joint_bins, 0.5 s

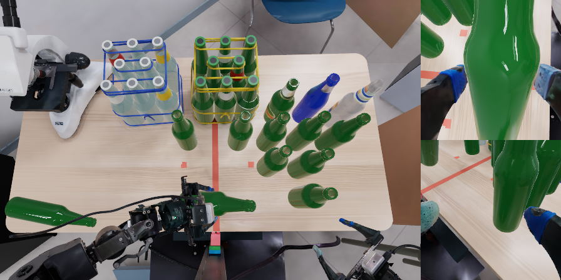R joints -33 67 -51 55 32 10 87, 86 -285 152, 70 66 -26, 69 -73 0, 92. L joints -10 -52 61 112 -12 -20 14, 168 5 141, 20 -75 -63, -98 -11 -18, 64. Camera 155 -4 873, 25 2 -97, -1 -100 -2

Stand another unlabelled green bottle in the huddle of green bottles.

128 128 128 128 128 128 128 255 131 168 132 101 132 141 95 63
